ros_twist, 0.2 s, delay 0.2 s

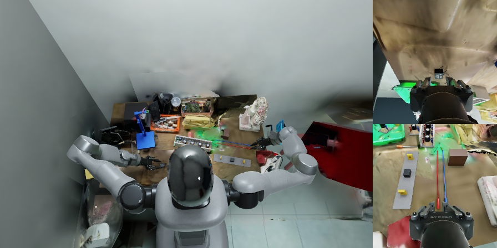R 417 -458 35, 14 55 -82, 97 -25 0, 20. L 333 187 28, 5 -71 -71, 100 7 0, 42. Camera -193 9 1502, 49 -1 -87, -6 -100 -2

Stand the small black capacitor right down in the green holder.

right_twist: {linear: {x: 0.000, y: 0.000, z: 0.000}, angular: {x: 0.00, y: 0.00, z: 0.00}}
right_gripper: {position: 0.021}
left_twist: {linear: {x: 0.001, y: -0.012, z: -0.026}, angular: {x: 0.00, y: 0.00, z: 0.00}}
left_gripper: {position: 0.042}
